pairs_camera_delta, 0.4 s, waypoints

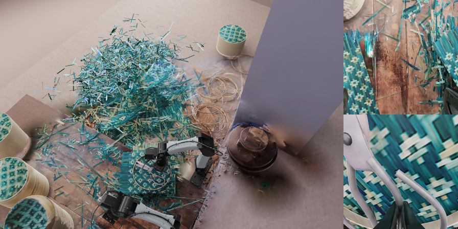R -71 346 1669, -9 66 75, 55 -59 59, 7. L -293 472 1351, -41 30 86, 51 -71 49, 98. Camera 1751, 0 -54 -84

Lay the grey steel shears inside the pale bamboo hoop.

R: position x=-9 y=+11 z=+21 rotation rx=+1.3 ry=+0.2 rz=+2.9 grip=-7 | L: position x=+0 y=+0 z=+0
